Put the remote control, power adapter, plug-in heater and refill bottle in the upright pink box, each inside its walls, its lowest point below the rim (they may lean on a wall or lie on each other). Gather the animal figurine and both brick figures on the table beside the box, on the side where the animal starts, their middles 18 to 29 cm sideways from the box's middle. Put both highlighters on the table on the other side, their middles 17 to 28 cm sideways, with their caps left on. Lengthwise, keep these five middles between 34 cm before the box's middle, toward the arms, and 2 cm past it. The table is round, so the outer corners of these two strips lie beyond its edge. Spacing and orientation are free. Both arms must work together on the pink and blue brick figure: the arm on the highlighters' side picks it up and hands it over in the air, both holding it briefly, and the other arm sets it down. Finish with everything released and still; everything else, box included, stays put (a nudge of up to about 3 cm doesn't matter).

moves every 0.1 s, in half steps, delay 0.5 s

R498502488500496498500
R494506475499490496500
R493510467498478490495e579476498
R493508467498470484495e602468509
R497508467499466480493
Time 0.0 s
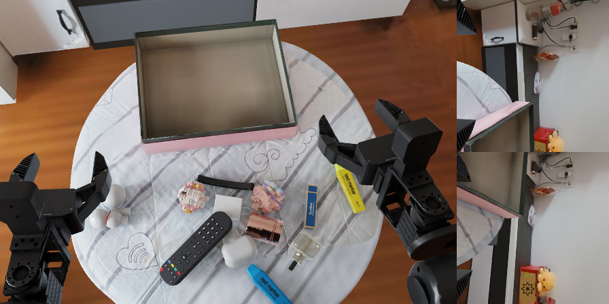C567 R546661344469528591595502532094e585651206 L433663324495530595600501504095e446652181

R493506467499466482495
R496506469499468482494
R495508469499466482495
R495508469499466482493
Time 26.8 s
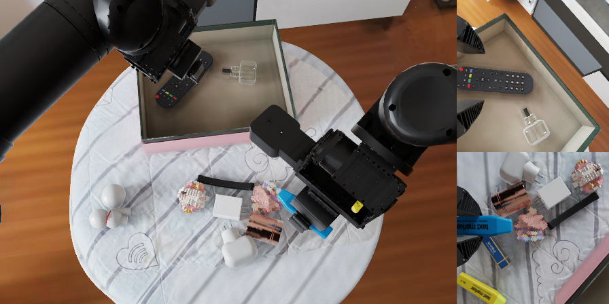C567 R528666297494600505567500574022e605574291 L476662362499590543584524451058e433590277

R525500562e498514502 L523514439497482495500
R523500562500496502490 L524514437495482495500
R525500564 L524514437495484493500
R525500562500498500490 L523514439497484493500e474510482
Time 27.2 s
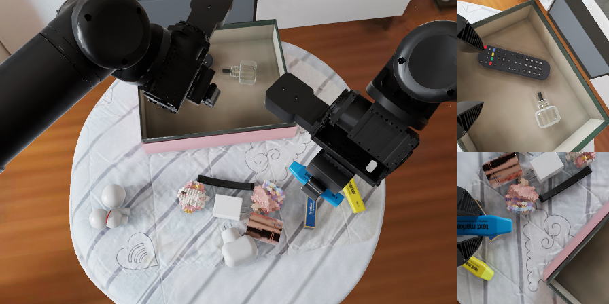C567 R534666310493600505564501577022e606574291 L481663349497591540591519462061e428597274

R525508560500496500490 L524514437497482493506e476502486
R521512560502496500490 L519512438496482497506
R521526552500496500490 L521512438497482495507
R519536547e485500508 L524514435497484493500
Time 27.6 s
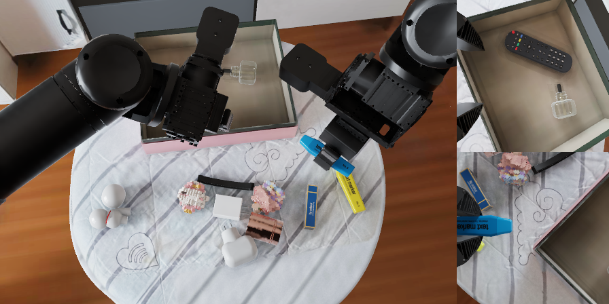C567 R539667322493600505561500579021e605576291 L485665337495592538596515475064e423603270

R515546533500498500490e485502508 L524514435495482493500e487494494
R516548527 L522514436495482495500e489474504
R510548514 L519510440498484498500
R505546507 L519510438499484496500
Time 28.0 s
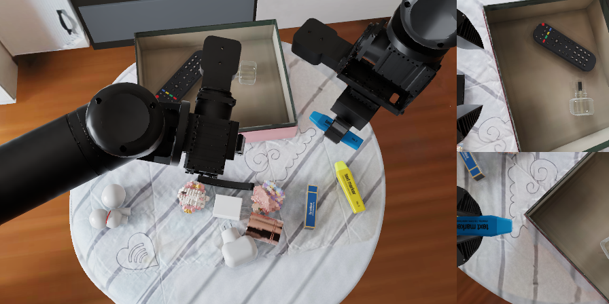C567 R544669335493600505559500581021e603578293 L489667326493593535599511489069e419606267

R504538503 L522512436497484495500e504474513
R502534500 L519510438496482497500e512468518
R502524500 L521508440498484498500
R502520498 L521510438497484495500
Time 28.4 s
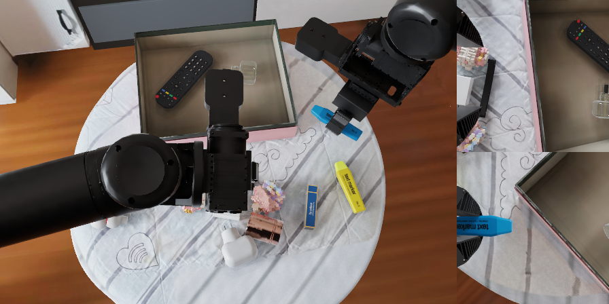C567 R547678341492600505557500582022e600580294 L493669313493595532600507503072e418606266

R502510500500500500518 L519512442497484495500
R500504500500500500518 L518510444497486495500e529480521
R500500502500500500516 L515508452498488498500e529482521
R500500502500500500507 L514506460498490498500
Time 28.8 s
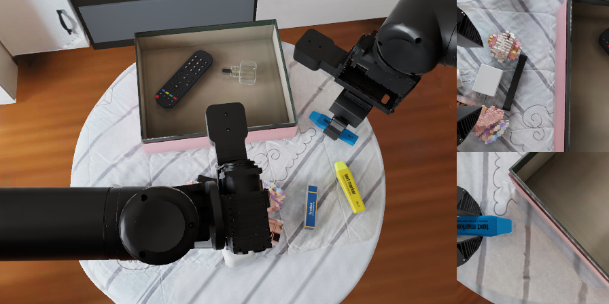C567 R547685342493600505557500582022e599583294 L497671301492595529599504516072e419602268

R502492502 L511506465498494498500
R502484502 L511508467e526486516
R502464502 L509506477e528474518
R500452502 L506502489
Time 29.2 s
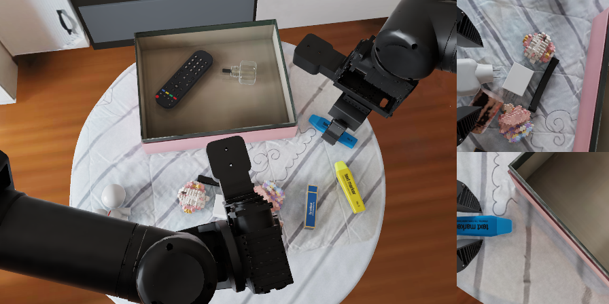C567 R547687342493600505557500582035e598584294 L501673290492596525596501528072e423600271

R497450506 L503500492
R499470504 L503502492e519474511
R500476502 L503500496e520464513
R500476500 L499498504
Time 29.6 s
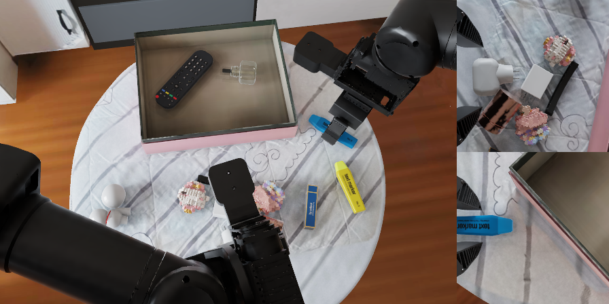C567 R548685342493600505557500582039e598583294 L503674283492597524595500533072e428598273

R499474504
R500480502 Le517470509
R500482502 Le521464511
R500482502e498476500 L499496504
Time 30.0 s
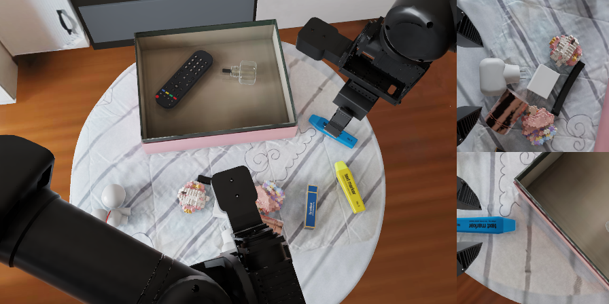C567 R547678342493600505557500582039e599579294 L504674281492597524595500532072e431594275

R500482502e498474500
R504484503
R502490500 Le513484506
R500496500 Le513484506
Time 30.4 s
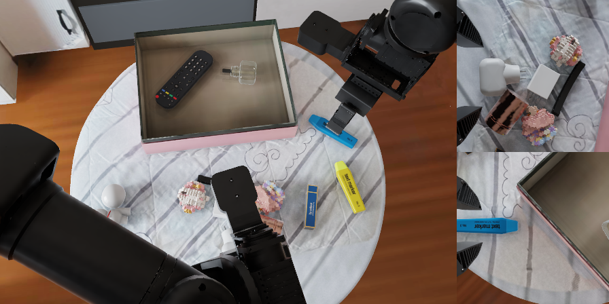C567 R547674342493600505557500582039e600577294 L504675281492597524595500532072e433589277

hold
hold
hold
hold
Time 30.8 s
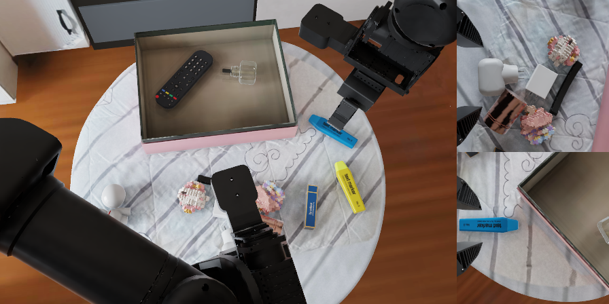C567 R547671342493600505557500582039e600574294 L504674281492597524595500532072e434587277

L502512500
L502522500
L498532502
L498534502
L498530500
L500524500
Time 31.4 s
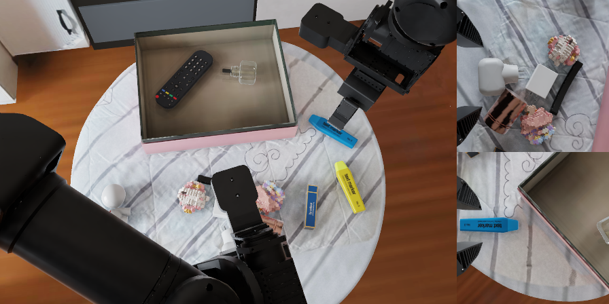C567 R547671342493600505557500582039e600574294 L504675281492597525595500532072e435585278

L500520500
L500518500
L500516500
L500514502
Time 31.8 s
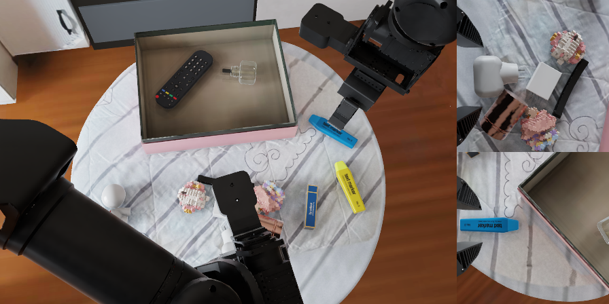C567 R548671342493600505557500582039e600574294 L504680281492597525595500532072e436588278

L500516502
L500512500
L500506500500498500460
L500502500500498500460
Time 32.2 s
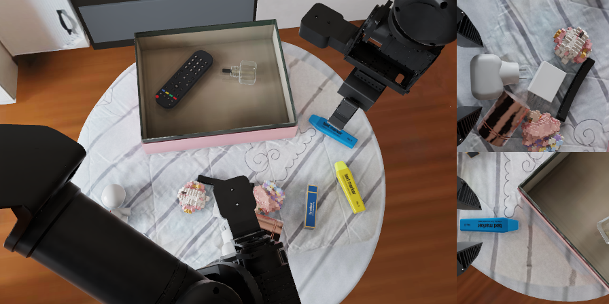C567 R547671342493600505557500582039e600574294 L504684281492597525595500532072e437590278

L500502500500498500460
L500502500500500500460
L500502500500500500460
L500502500500500500460
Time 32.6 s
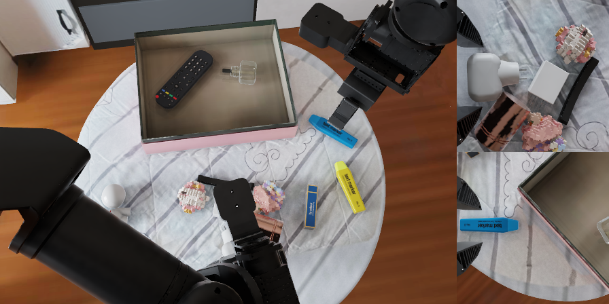C567 R547671342493600505557500582039e600574294 L504686281492597525595500532069e438591278

L500492500
L500482500
L499446504
L499416508
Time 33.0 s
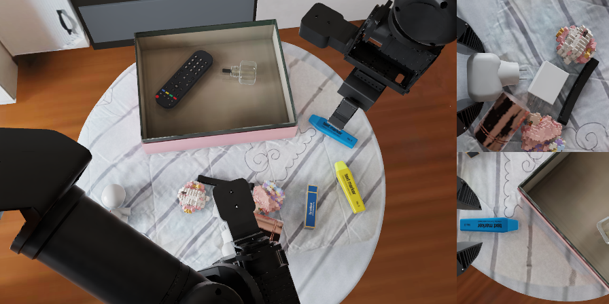C567 R547671342493600505557500582039e600574294 L504686281492597525594500533055e438591278

L498410526
L496418538
L492440551
L491460557
L487478563
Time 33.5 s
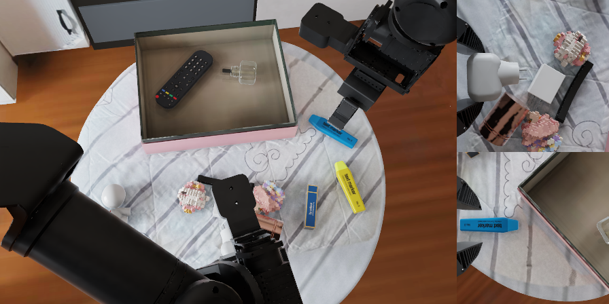C567 R547671342493600505557500582039e600574294 L503679281491597524594501533055e436588278

L486486567
L486492569
L486496569
L486498567
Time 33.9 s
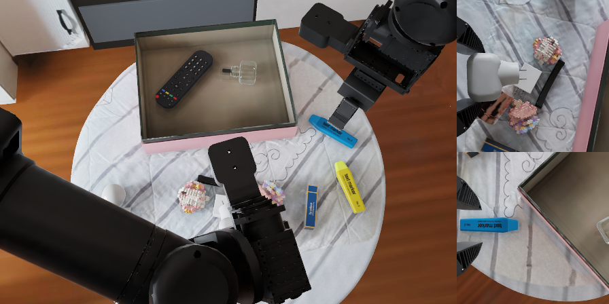C567 R547671342493600505557500582039e600574294 L502666288492597524595500532055e430579276

L484500566e490514497
L484500568e492518497
L484502564
L484502564
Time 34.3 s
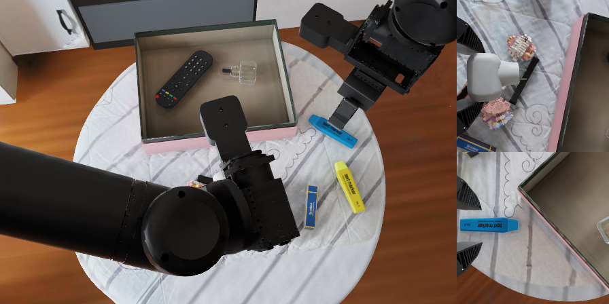C567 R547671342493600505557500582039e600574294 L500664300492597524595500532055e426577274

L486502567
L486500567
L486500565e510522503
L486502565e509528505
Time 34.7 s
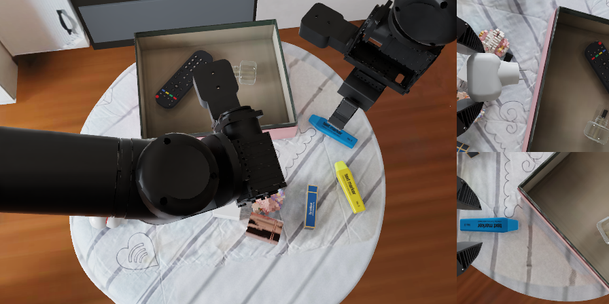C567 R547671342493600505557500582039e600574294 L497664313492597525595500532055e425578274

L487506563
L485512562
L485516560
L486532553e525536508
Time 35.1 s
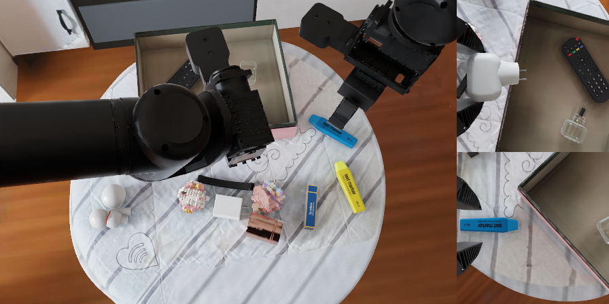C567 R547671342493600505557500582039e600574294 L495664326492597525595500532055e426579275

L487542549e527544506
L491550531
L495550523
L494548513
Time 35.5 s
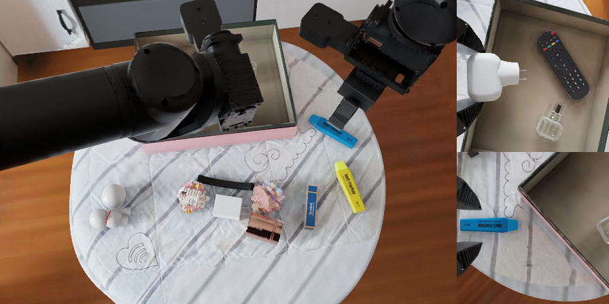C567 R547671342493600505557500582039e600574294 L492666338492597525595499532055e430583276

L493544505
L496536501e509536497
L498532500e509536495
L500526498
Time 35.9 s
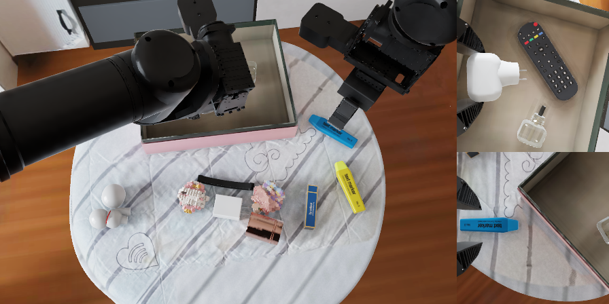C567 R547671342493600505557500582039e600574294 L491674347492597525595499532055e434589277

L498520500
L500510500500500500518
L498506500500500502518
L498502502500500502516
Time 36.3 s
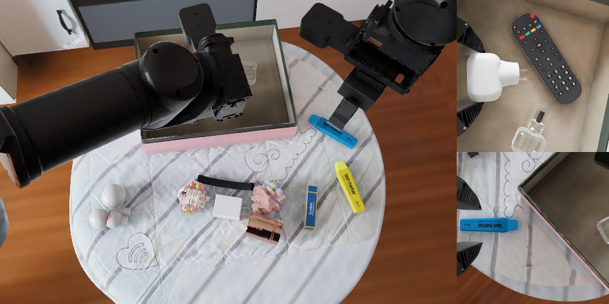C567 R547671342493600505557500582039e600574294 L490681348492596525595500532055e437594277

L498500502500500500507
L496492499
L496484499e494506497
L498454502e488494498
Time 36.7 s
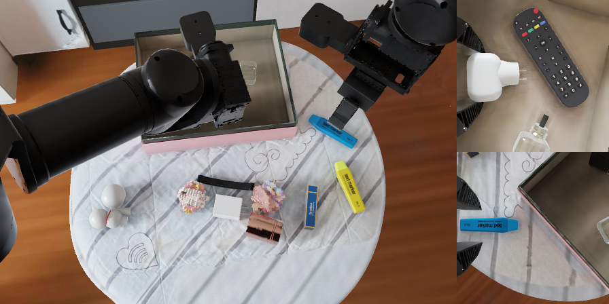C567 R547671342493600505557500582039e600574294 L490685348492597525595500532060e437597277

L500432500
L502420502
L499420504
L498452502
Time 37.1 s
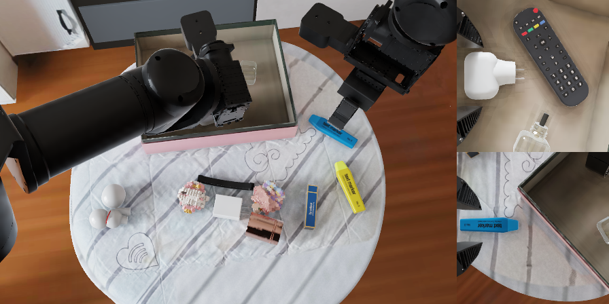C567 R547671342493600505557500582039e600574294 L490684348492596525595500532071e437596277

L497482504
L496502499
L496502499
L496502499
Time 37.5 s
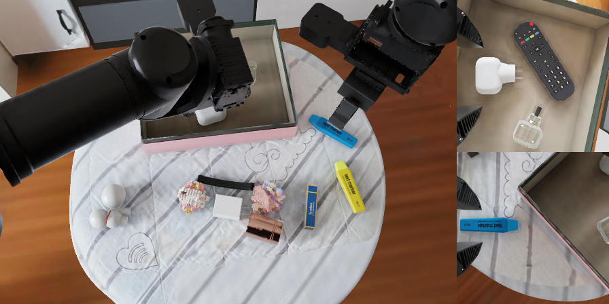C567 R547671342493600505557500582039e600574294 L490671348492597524595500532071e435593277

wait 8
R493486495 L488498498
R488474488 L476496496
R469474479502496500500 L459492492
R454482469500492500500 L451490491
R447494460500486500505 L445488490
R447500462502484500505 L447488490
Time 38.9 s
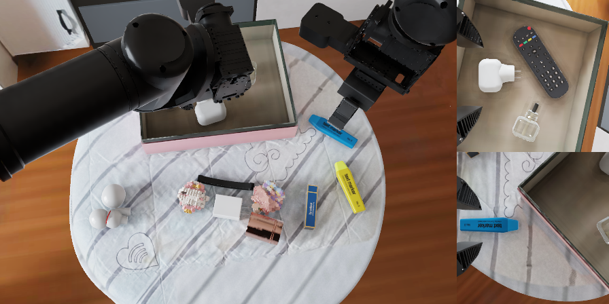C567 R547670342493600505557500582039e600573294 L489667348492597525595500532071e433590276

R447506460500484500507e474488508 L447488490
R447508460500484500505e470488510 L447488492
R453508463500484498507 L447490490
R451510460500484500505 L447490490
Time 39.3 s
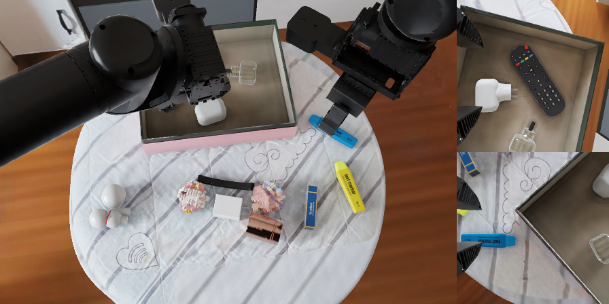C567 R541667337493600504555500584039e598572294 L480666347491597524594500533071e426589274

R449512460500486500506 L451490491e468480481
R448510458500486500500 L454490493e472480482
R445510460500484500505 L460490494
R448510458500484500500 L466492495
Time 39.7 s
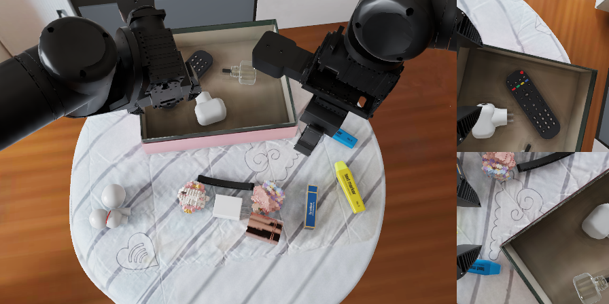C567 R530668329492600504545500589046e593571296 L468664344491597524594500533071e417588269

R450510458500484500500 L472492496
R449510460500484502500 L474494496
R449508462500486502500 L482496497
R457508465500488500500 L488496498
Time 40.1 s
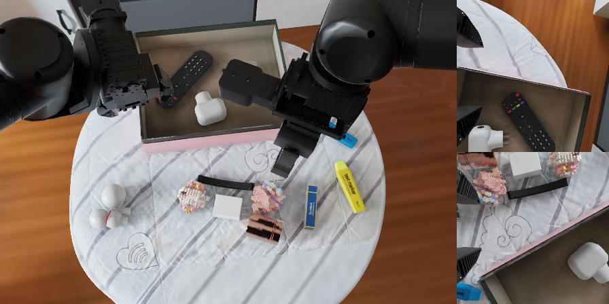C567 R520670321492600503536500593053e586571298 L458663343491597524594500533071e410585265

R471504478500492500500 L496496499
R478504483500494500500
R476504484500494500500 L504498501
R476504484500494500500 L504498501
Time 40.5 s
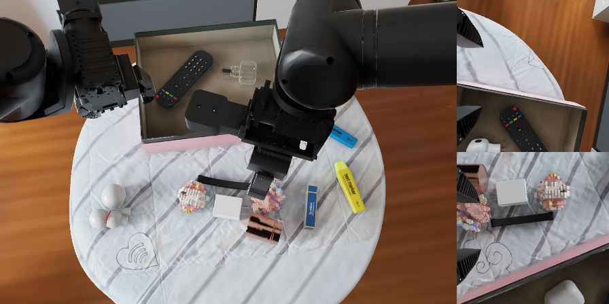C567 R510672313491600502526500597055e579572300 L452662341491597524594500533071e406584262

R481502489
R485502490500496500500
R487502492 Le504488503
R489502492 Le504488503
